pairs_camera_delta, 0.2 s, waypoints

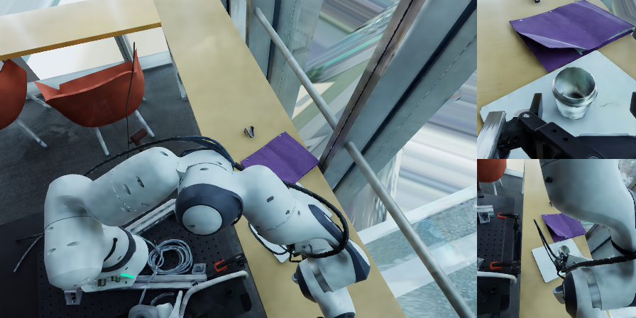R 223 239 978, -10 -47 88, 99 -10 6, 88. Camera 1107, 0 -51 -86

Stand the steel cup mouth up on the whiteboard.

position x=+0 y=+0 z=+0 rotation rx=+0.8 ry=+0.0 rz=+0.2
